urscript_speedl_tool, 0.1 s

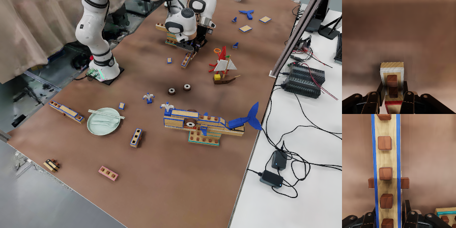R 140 850 1139, 16 94 31, -88 -1 48, 41. L 175 883 1200, -27 85 -46, 88 1 -48, 31. Camera 901, -1 82 57, 100 1 0

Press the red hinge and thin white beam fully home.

speedl(in_tool([0.003, -0.003, -0.003, 0.00, 0.00, 0.00]), a=5) # right
rq_move(138) # right
speedl(in_tool([0.000, 0.000, 0.000, 0.00, 0.00, 0.00]), a=5) # left
rq_move(255) # left
